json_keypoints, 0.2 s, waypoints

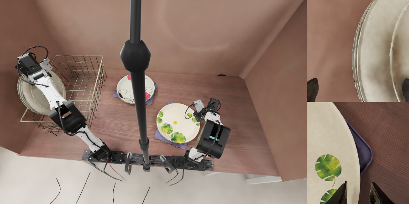R 329 -321 70, 53 11 -84, 47 -86 18, 21. L 334 686 360, 36 83 -42, -19 -38 -91, 89. Camera -180 -30 964, 54 2 -84, 8 -100 2
{"right": {"points": [264.9, -334.1, 171.1, 318.9, -303.4, 66.4, 338.2, -339.0, 73.9]}, "left": {"points": [290.4, 586.0, 410.5, 323.3, 664.9, 310.0, 344.5, 706.3, 409.1]}}

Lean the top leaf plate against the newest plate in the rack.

{"right": {"points": [265.0, -334.3, 171.1, 319.1, -303.7, 66.5, 338.0, -338.6, 73.9]}, "left": {"points": [293.8, 585.1, 403.1, 329.7, 658.9, 299.7, 353.0, 703.0, 398.0]}}
